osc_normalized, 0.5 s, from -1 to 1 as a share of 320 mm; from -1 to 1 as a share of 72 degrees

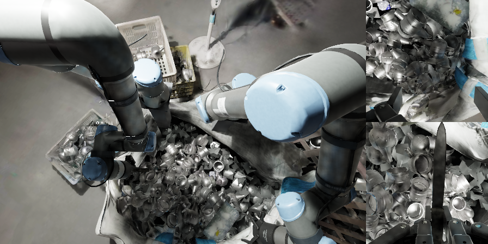R 385 -227 641, -4 19 -98, -98 -19 1, 16. L 532 283 718, 9 -44 -90, 100 3 8, 88. Camera 368 6 1542, -28 -5 -96, -16 99 0

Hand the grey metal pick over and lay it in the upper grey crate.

[-0.296, -0.335, 0.059, -0.035, -0.006, -0.134, 1.00, 0.019, 0.050, 0.019, 0.005, 0.036, -0.009, -1.00]
